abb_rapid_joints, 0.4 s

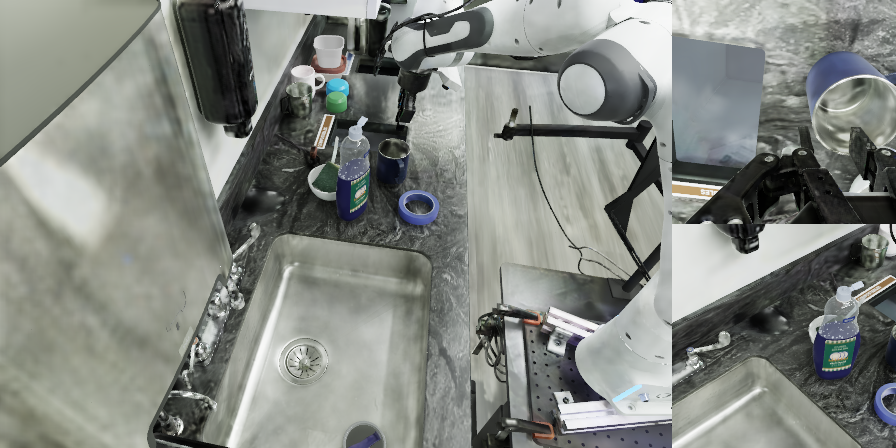R joints -36 34 -15 -89 18 126 -68, 496 -525 303, 14 0 -99, -15 99 -2, 34. Camera 474 472 992, 13 -65 -74, -98 -19 0
MoveAbsJ [-36.4,33.7,-14.7,-89.1,18.0,126.1,-68.0], vmax, fine, tool0;
g_MoveTo 33.9;

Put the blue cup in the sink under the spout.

MoveAbsJ [-38.0,36.9,-13.3,-85.3,20.1,124.9,-69.9], vmax, fine, tool0;
g_MoveTo 34.5;
